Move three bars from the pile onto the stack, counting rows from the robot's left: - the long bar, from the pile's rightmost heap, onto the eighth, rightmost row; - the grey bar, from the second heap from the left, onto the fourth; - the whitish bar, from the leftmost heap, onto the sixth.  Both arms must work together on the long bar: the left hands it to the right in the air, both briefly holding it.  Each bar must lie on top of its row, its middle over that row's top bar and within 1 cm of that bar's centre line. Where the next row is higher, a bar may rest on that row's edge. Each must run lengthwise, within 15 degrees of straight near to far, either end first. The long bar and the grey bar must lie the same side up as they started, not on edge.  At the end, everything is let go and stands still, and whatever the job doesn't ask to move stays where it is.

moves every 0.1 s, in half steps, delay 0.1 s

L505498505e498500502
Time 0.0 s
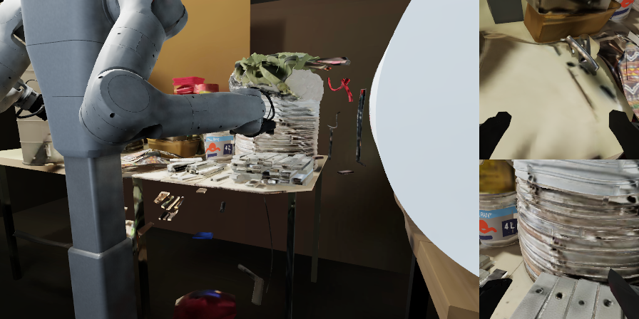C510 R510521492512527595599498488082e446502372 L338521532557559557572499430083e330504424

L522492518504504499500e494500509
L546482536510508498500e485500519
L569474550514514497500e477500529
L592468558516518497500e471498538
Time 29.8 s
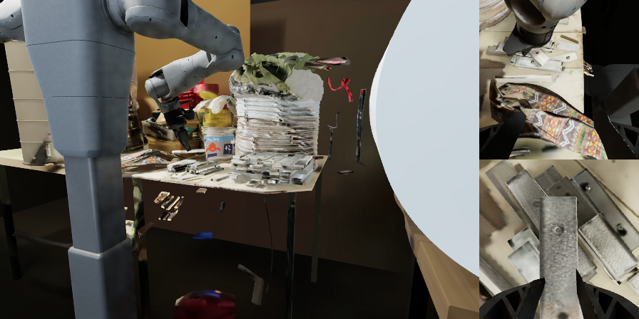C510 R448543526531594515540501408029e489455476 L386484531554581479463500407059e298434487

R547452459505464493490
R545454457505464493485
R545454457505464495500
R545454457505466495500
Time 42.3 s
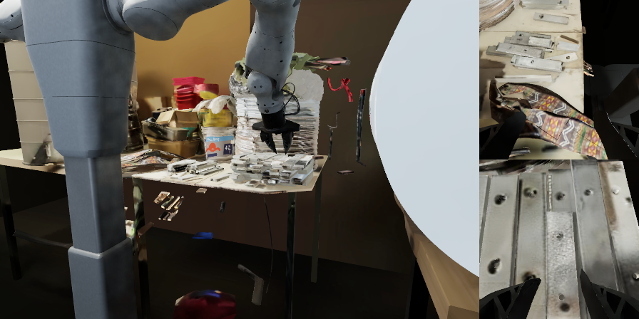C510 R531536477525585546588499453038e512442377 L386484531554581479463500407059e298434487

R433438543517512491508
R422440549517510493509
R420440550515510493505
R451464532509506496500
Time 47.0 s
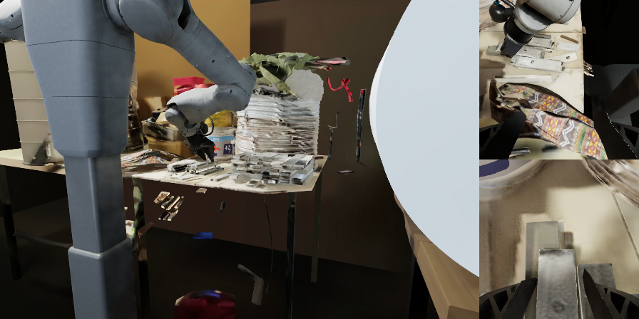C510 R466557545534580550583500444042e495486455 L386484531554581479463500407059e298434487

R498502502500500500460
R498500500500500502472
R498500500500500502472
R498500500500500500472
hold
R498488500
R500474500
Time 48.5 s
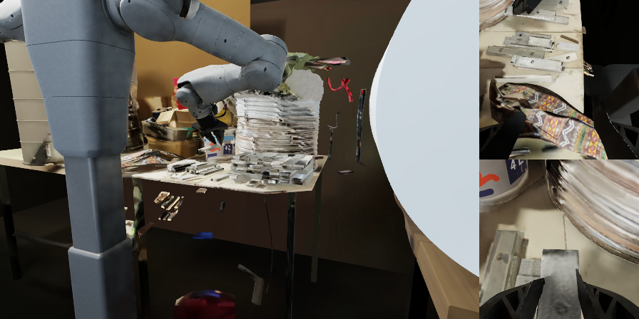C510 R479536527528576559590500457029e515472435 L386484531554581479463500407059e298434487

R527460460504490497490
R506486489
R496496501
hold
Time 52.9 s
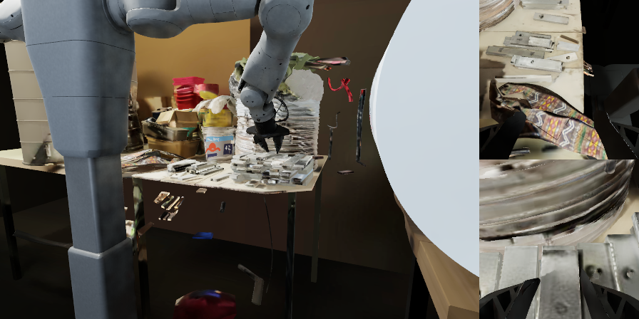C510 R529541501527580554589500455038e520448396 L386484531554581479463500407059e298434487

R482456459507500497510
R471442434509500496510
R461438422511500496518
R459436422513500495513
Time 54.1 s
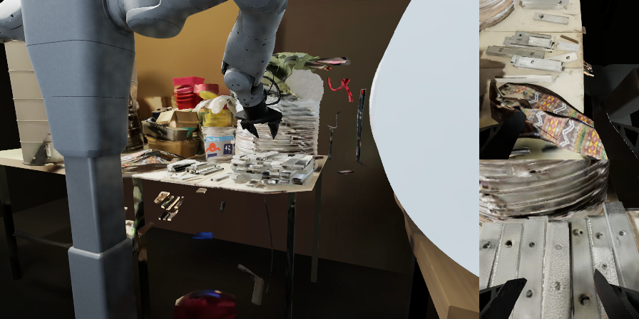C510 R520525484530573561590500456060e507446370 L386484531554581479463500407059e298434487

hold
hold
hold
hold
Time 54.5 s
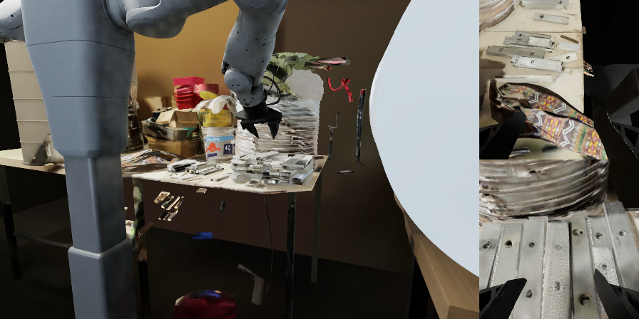C510 R520525484530573561590500455060e507446370 L386484531554581479463500407059e298434487

hold
hold
hold
hold
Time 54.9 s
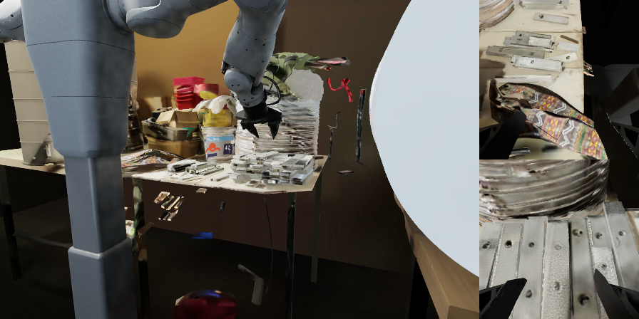C510 R520526484530573561590500455060e507446370 L386484531554581479463500407059e298434487

done
